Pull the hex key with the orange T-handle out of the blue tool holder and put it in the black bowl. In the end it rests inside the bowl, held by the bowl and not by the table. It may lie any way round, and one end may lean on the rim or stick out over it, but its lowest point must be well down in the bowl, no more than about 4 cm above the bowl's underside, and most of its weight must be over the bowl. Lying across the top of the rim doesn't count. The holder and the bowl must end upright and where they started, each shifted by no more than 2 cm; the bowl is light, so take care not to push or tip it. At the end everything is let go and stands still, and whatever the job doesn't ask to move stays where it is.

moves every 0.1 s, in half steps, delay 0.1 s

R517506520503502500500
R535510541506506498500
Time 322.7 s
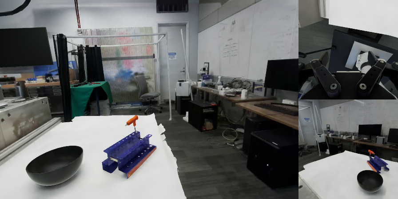C513 R399509298486597480596518520088e446440199

R555516561510510496500
R570522577512510495500
R575524580513510494500
R555520561509504495500
R555520561509504495500
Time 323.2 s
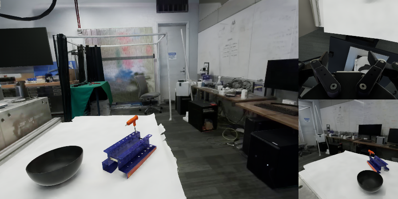C513 R407511308486598485598516514088e445439201

R558518564512506495500
R567518574515506493500
R555514558512504495500
R557516559512504495500
R559518565513506494500
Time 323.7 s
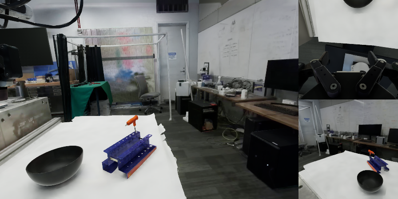C513 R416514318487599491599513509088e444438206

R568520576515508493500
R553516558510504494500
R557518559510504494500
R559516565512506492500
R568518576515508493500
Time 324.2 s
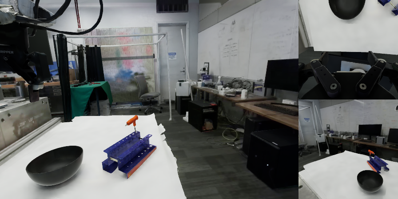C513 R425518328489599498599511504088e444437210

R555512561510506494500
R557514562510506494500
R559514568512508492500
R568516579516510491500
R554512562512506492500
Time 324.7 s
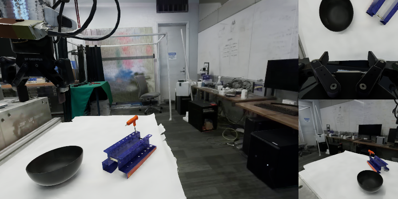C513 R433521337492600505600508499088e443436215

R556514565512508492500
R557516569513510491500
R567518580516514491500
R554514562512512492500
R555518563512514492500
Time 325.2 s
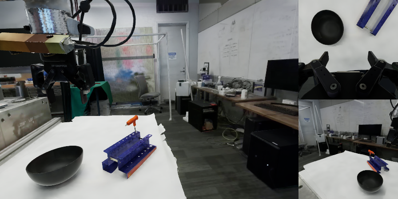C513 R443525348495599513600506494088e443435221

R557518569513514491500
R565520578518518490500
R552516560513514491500
R554520562513516491500
R556520568516518491500
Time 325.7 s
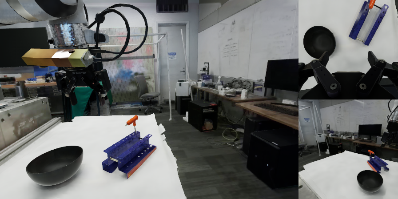C513 R453530359500598522599503485088e444435230

R562524578521520490500
R551518562515516493500
R552524563516518491500
R555526569521520490500
R560528575522522489500
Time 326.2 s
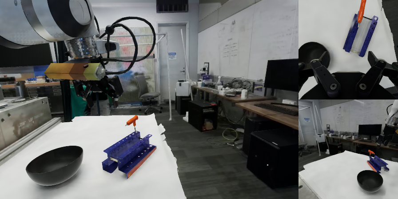C513 R461534369507595531597501475088e445436237

R560538575525526489500
R554540572525526489500
R546536566525524489500
R532524549518516493500
R524520540513510497500
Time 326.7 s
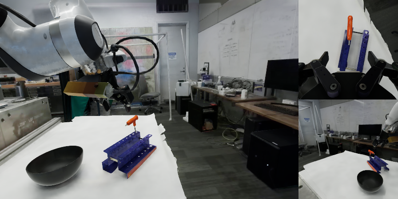C513 R470542380518589542592499461088e448437247

R521514537509506498500
R522512534506504498500
R522514531
R521512530
R519512528
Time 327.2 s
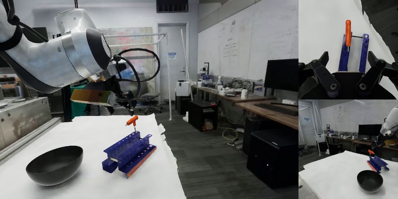C513 R473546384520588543591500458088e449439253

R518510527
R517508525
R515508524
R514504519
R512500516
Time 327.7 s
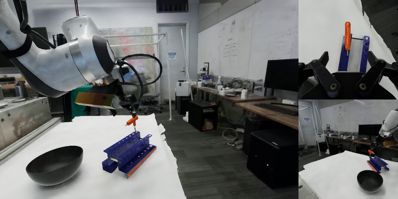C513 R474549386520588543591500458088e450440256

R510496515
R510494512
R510492512
R509494511
R508496509
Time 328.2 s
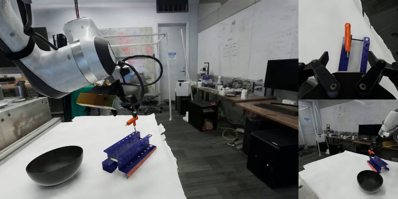C513 R475549387521587544591500458088e450441257

R505498506
R503500503
hold
hold
hold
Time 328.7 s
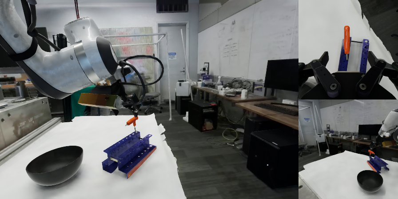C513 R476548388521587545591499458088e451441258

hold
R502520511501500502460
R506540522501500502460
R508552528500500500460
R511556531500500500464
R508544528500500500474
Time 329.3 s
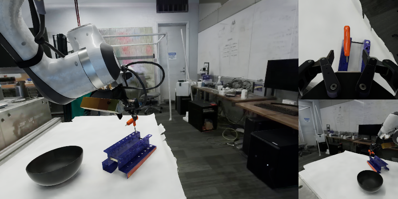C513 R476553390521587545591500458062e451442261

R504530523500500500483
R500514516500500500460
R498504510500500500460
R497498505500500500461
R495496504500500500470
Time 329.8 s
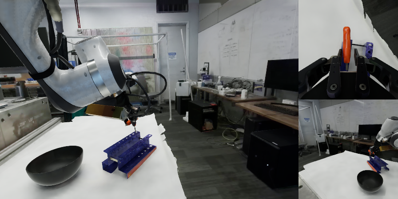C513 R478558393521587545591500458026e453445267

R496498501500500500479
R496498501500500500483
R496500501500500500483
R497500500500500500484
hold
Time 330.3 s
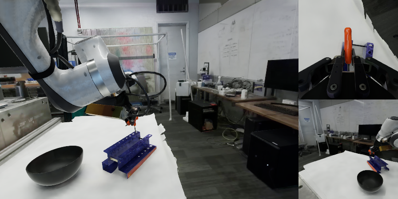C513 R477558394521587545591500458017e453445267

hold
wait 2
R500490500
R499482498
R496464498
R495448494
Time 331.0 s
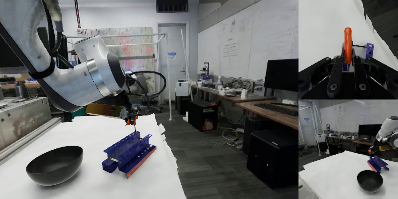C513 R477557394521586546591500458017e452445266

R494430490
R493416485
R493404482
R491398481
R490396477493498498490
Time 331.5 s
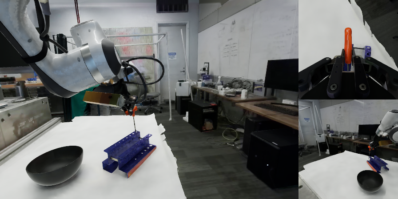C513 R477548395521586547590502457017e451443262

R490396477493496498490
R493426477494496500490
R494456478494496500490
R497486479493496498490
R499502480492496499490
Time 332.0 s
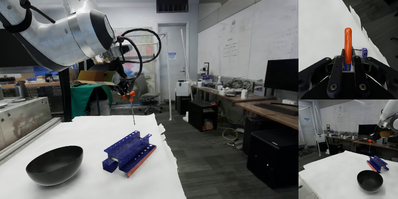C513 R476531395522585548590502456017e449439254

R497504481492496499490
R497504481492496499490
R498500486494496500490
R501496489
R501494492
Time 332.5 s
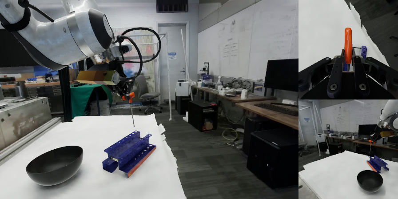C513 R475532393522586545590500457017e449439254

R502496493
R499498496
R499502496
R497504497
hold
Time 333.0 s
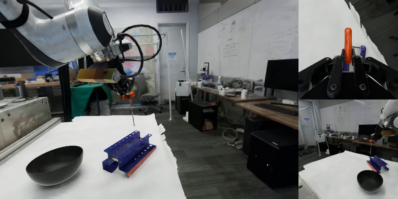C513 R475531392521587545591499458017e449439253

hold
hold
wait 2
R493498498499506508490
R486500493496510517490
R473502484492518528490
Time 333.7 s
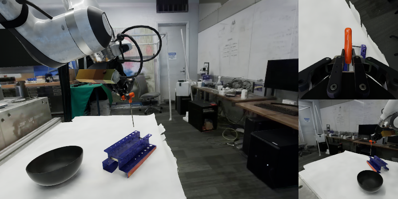C513 R475531392520587545590501457017e449439252

R466502476489522536490
R458502473487524540490
R456502474487524540490
R455504473486524542490
R454508474486524542490
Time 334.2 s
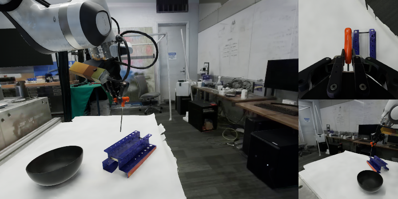C513 R467533386504593537580519443017e448438250

R452510473487526543490
R452512473487526543490
R450516469486526544490
R450518467486528544490
R449522462486528544490
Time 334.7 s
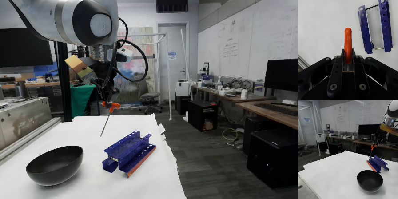C513 R457535381483594531562535430017e448438249

R450522461484530543490
R449524460484530543490
R449524460484530543490
R449526460483532544490
R451526458483532544490
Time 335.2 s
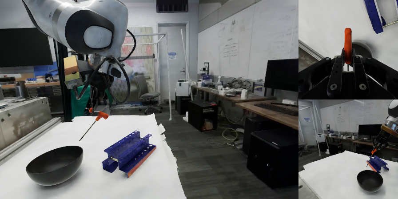C513 R447540375461588528539543419017e448438248

R453526458483532544490
R455526460483532544490
R457528463483532544490
R460528463484530546490
R461528465484530546490
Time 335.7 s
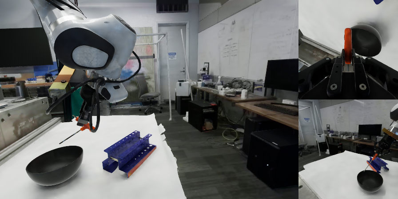C513 R437545368443576530510543410017e448438248

R464530468484528546490
R467532471484528546490
R469534474484528546490
R473538478484528546490
R476542481484528546490
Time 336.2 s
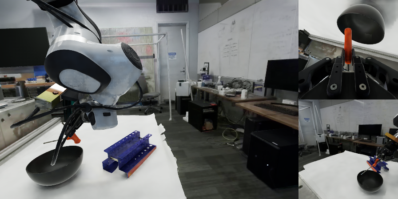C513 R428550362429560536482534408017e448438248

R481544484485526547490
R484544488485526547490
R489544494485526547490
R493544495485528547490
R497544500485528547490
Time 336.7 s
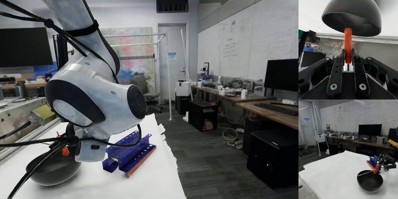C513 R423556358421542545458517411017e451440254

R500546500485526547490
R504548502489518533490
R507546505491510521490
R507542508495504510490
R505534509497502505490
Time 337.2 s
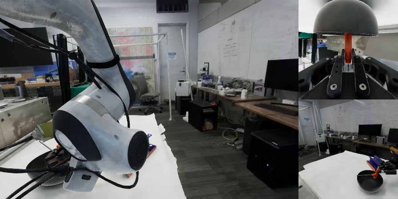C513 R422563357420528553445502416017e454443261

R505526512
R505524512
R505526512
R505530512
R505528512
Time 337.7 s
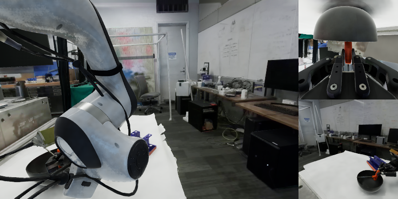C513 R422566357420528554445501417017e455445264

R505524512
R506518510
R506514510
R506512510
R505510509
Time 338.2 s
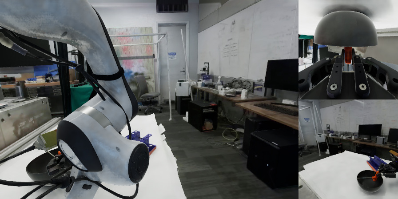C513 R422568357420528554445501417017e456446267

R502510506
R500506503
hold
hold
R497496497
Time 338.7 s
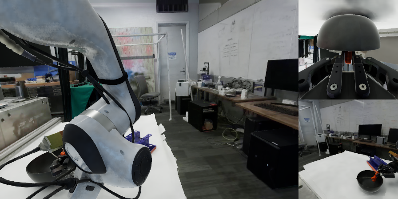C513 R423570359420527554444500417017e457447269

R497496497
R497496497
R497496497
R499496496
R500496497
R500496497
R500496497
R500496497500500500523
R500498497498500501523
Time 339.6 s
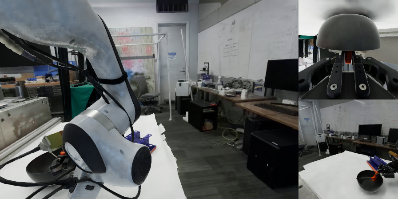C513 R423570359420527554445500417017e457447269

R499500496498500501523
R499500496498500501515
R499502496498500501506
R499502496
R499500496
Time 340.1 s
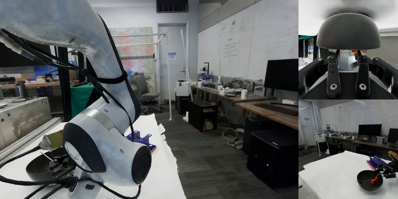C513 R423570359420527554444500417040e457447269

hold
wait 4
R506486498
R509472495
R518446490500500500520
R524424485502500499520
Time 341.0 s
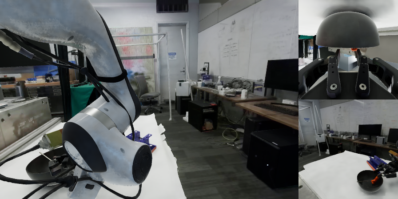C513 R423568358419527553445499417042e456446267

R531400478502500499540
R536386474502502499536
R535380473500502500528
R532382472500502500519
R521416479500502500511
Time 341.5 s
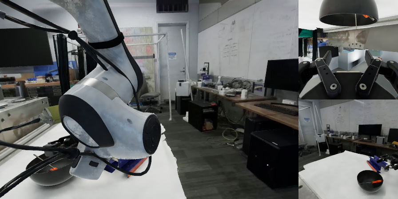C513 R428551355419527552445499416082e453440253

R511452485
R505484490
R502504496
R506510500
R505508503
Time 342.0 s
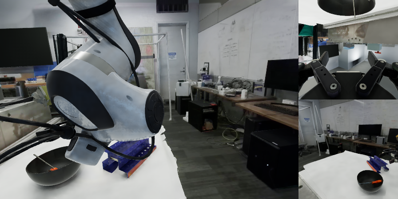C513 R430542353419526553445499416088e450437243

R507506505
R505506506
R502506506
R500506506
R500504506
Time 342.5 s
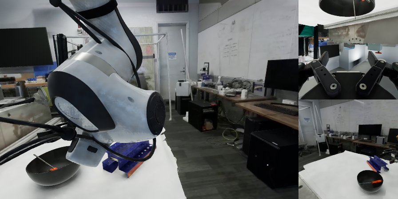C513 R430542352420527553444499417088e451437243

R500502506
R501500507
R501500504
hold
hold
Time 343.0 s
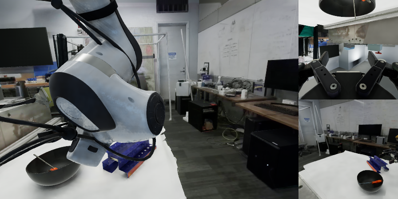C513 R430543353419527553445499417088e451437244

hold
hold
hold
hold
hold
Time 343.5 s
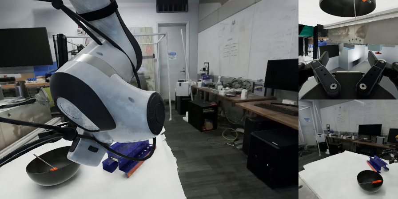C513 R430543353419527553445499417088e451437244

hold
hold
hold
hold
hold
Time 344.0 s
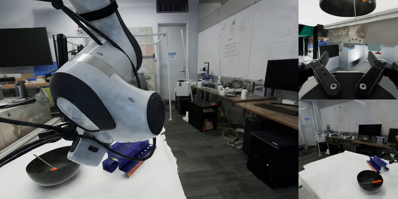C513 R430543353419527553445499417088e451437244

hold
hold
hold
hold
hold
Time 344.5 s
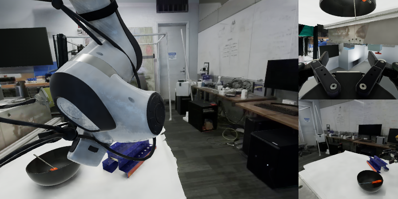C513 R430543353419527553445499417088e451437244

done
